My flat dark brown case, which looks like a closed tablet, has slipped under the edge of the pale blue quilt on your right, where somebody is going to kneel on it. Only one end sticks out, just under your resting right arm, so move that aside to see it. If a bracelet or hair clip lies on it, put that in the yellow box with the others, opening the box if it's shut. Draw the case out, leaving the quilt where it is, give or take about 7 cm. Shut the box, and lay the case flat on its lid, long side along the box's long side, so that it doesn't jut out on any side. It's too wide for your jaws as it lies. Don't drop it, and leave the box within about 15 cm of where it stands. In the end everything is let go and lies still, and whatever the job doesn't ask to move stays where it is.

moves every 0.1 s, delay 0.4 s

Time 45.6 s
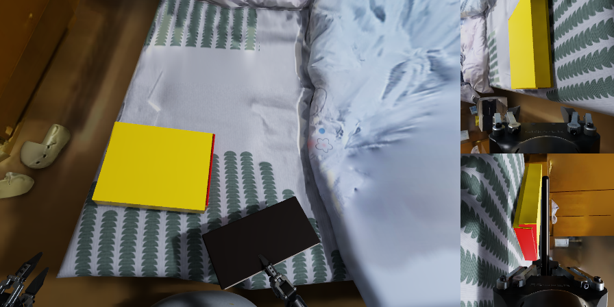C567 R536687256442510581498401510011e631621149 L410675251520550584489587451066e375564139

R466484524501501502490e485531511
R478486516e492519510
R478487516501500502490
R472491520
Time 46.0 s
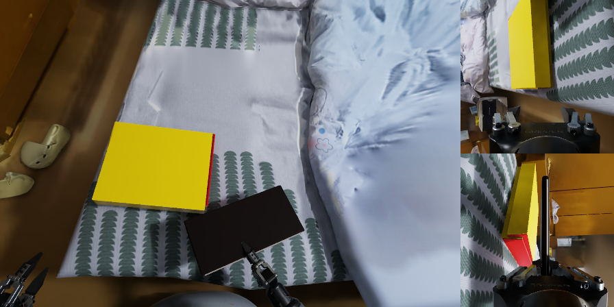C567 R524684264444512582499401514011e627630150 L410675251520550584489587451066e375564139

R466488524501501502490
R478489518
R478490517501501502490
R473492520
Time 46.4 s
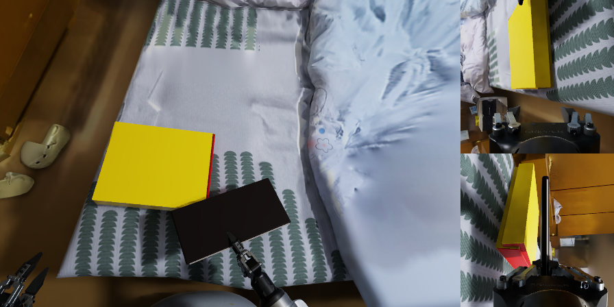C567 R514683270444514582499401516011e621640153 L410675251520550584489587451066e375564139

R467490523500501502490
R478490517
R478489517e485516519
R473492521501501501490e480520524
